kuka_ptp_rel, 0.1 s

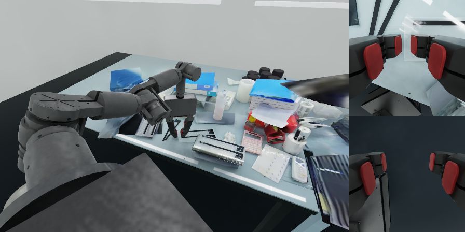R joints 91 -73 59 110 10 -94 -146, 367 -415 -127, 17 0 -99, 1 -100 0, 106. L joints -149 -71 109 -36 -25 92 -52, 620 623 21, 2 2 -100, 81 -59 0, 31. Torso joints 577. Base. Head 50 39. Camera 116 47 769, 50 61 -62, 78 -63 0

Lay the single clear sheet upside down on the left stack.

L: PTP_REL {A1 0.03, A2 0.00, A3 0.00, A4 0.37, A5 0.00, A6 -0.26, A7 0.06}
L: GRIP(26.4)
